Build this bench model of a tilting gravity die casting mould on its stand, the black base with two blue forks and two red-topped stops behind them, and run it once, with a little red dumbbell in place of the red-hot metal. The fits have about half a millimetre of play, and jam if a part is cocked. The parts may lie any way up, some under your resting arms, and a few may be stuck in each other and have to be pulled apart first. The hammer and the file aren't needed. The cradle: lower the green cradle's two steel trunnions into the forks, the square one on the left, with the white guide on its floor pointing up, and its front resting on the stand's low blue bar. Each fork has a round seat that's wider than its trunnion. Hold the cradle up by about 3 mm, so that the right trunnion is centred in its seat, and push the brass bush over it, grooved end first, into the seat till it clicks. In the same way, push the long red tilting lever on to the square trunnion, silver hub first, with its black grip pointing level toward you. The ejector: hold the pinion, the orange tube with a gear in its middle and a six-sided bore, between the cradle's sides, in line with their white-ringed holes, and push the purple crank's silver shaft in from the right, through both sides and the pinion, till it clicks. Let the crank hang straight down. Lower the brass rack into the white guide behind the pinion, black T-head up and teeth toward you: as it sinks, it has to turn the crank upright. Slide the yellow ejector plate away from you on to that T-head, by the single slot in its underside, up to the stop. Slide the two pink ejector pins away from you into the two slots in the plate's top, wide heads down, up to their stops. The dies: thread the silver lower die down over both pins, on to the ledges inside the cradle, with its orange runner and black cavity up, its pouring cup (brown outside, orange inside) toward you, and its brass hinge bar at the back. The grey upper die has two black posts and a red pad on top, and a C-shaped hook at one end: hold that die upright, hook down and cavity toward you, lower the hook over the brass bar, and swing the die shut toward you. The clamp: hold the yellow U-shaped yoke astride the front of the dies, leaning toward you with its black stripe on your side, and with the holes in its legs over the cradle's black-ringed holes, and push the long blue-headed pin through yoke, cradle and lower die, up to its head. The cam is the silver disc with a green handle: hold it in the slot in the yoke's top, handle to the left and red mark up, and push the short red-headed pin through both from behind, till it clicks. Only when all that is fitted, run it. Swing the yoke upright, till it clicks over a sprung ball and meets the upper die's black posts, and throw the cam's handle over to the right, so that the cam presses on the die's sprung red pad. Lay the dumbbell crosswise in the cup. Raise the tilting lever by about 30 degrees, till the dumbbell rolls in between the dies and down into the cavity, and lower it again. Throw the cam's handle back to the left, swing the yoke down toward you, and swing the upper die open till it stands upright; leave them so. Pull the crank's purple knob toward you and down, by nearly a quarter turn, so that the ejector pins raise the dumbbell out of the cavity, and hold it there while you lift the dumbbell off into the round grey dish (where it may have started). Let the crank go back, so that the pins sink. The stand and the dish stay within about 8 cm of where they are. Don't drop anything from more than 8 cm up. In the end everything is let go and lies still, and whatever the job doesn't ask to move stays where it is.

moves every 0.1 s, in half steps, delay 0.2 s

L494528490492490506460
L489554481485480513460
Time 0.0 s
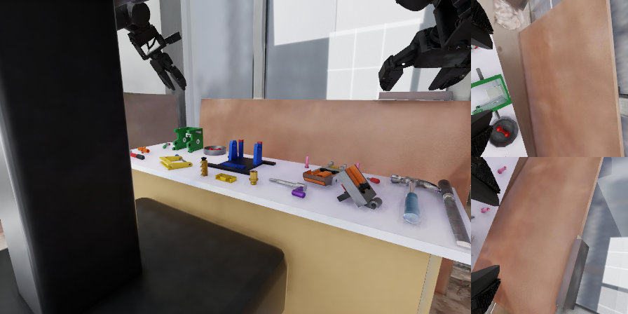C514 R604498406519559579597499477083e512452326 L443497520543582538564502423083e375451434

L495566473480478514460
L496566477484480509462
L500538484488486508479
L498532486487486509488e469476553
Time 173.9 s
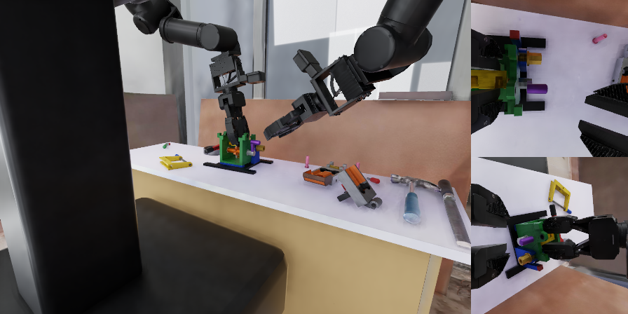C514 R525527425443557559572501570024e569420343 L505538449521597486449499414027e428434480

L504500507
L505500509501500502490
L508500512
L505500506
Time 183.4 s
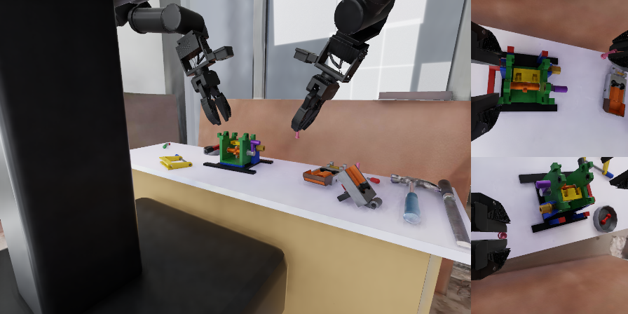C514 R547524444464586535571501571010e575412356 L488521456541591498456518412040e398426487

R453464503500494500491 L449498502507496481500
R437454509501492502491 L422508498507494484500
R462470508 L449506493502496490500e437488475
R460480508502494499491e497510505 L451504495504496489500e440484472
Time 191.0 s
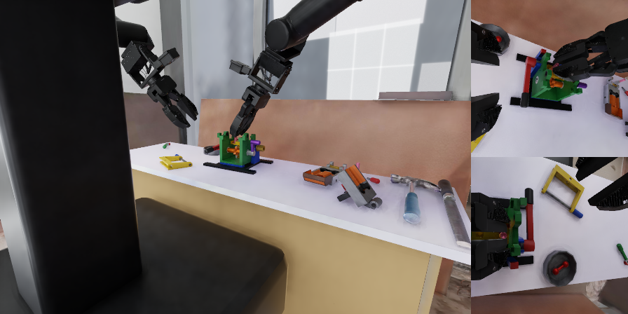C514 R499532457455585527552501586011e563429379 L464521456563577511470537412040e365416476

R500502494499500498505
R500502494
R500502497
R500502497
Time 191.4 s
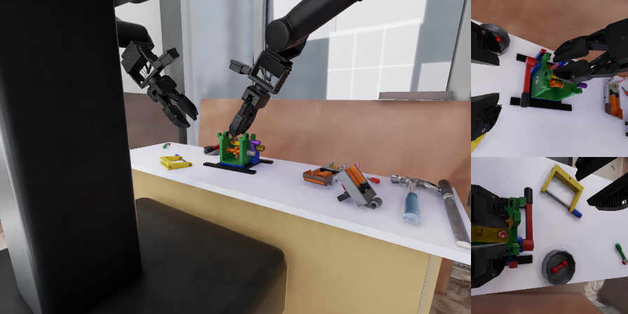C514 R499532457454585527552500586023e563428378 L464521456563577511470537412040e365416476

R502502496
R524464485
R545426472
R559436474497504497500
R557462475496504495500
R558480472495504494500
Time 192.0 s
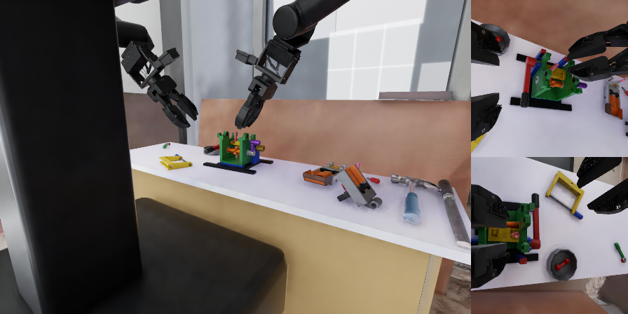C514 R506523453455585527552501585023e568423374 L464521456563577511470537412040e365416476

R563496475492506491500
R565510474492506491500
R568518471491506489500e505498475
R543514479494504492500e500502482
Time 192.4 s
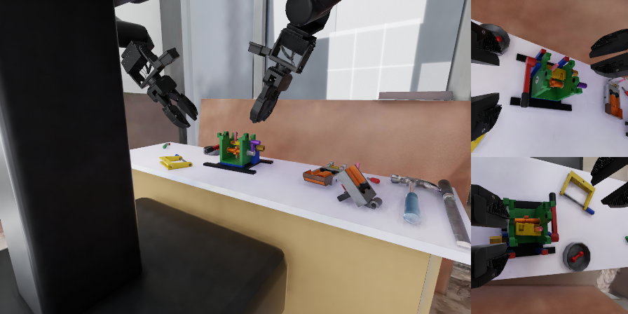C514 R518520449460588525555501583023e572418368 L464521456563577511470537412040e365416476

R538512480493504495500
R555516475492506494500
R573520472491508489500
R544512481495504494500
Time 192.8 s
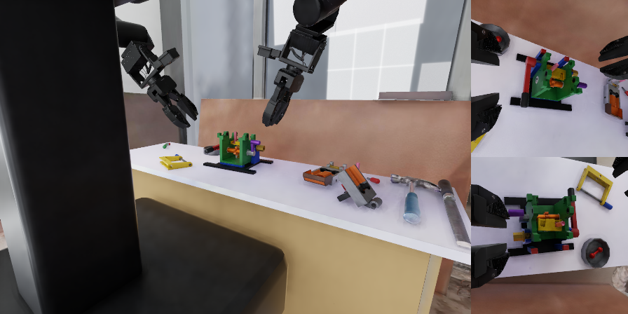C514 R528522445466591522558502582023e573417365 L464521456563577511470537412040e365416476

R544512481495504494500
R557516475492506491500
R573518472491508489500
R544512481495504494500
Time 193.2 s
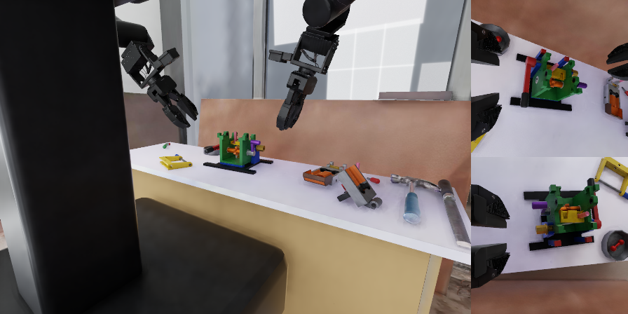C514 R539525441472594519560502580023e573415363 L464521456563577511470537412040e365416476

R544512481495504494500
R555514475492504491500
R573518472491508489500
R546512480493506495500e497506490
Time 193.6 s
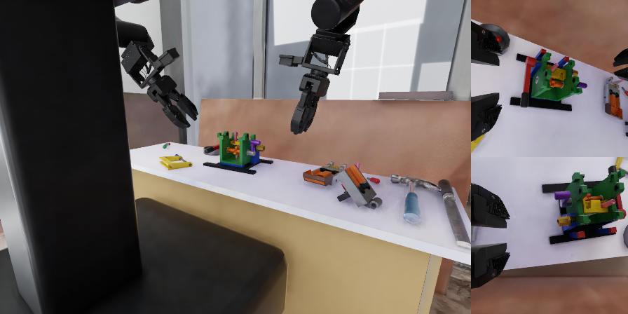C514 R550527437477596516563502578023e574414362 L464521456563577511470537412040e365416476

R546512480494504492500e497508490
R553516473492506491500
R568518469491508489500
R543512477493506495500
